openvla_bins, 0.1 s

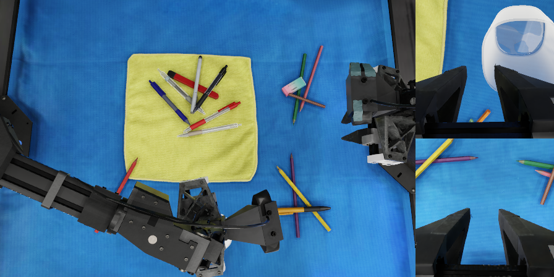R 248 -17 649, -39 20 90, 5 -97 23, 25. L -5 139 662, 7 1 100, 19 98 -3, 23. Camera 791, 2 -22 -98

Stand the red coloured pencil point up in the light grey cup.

128 128 128 128 128 128 98 118 122 127 119 115 115 93
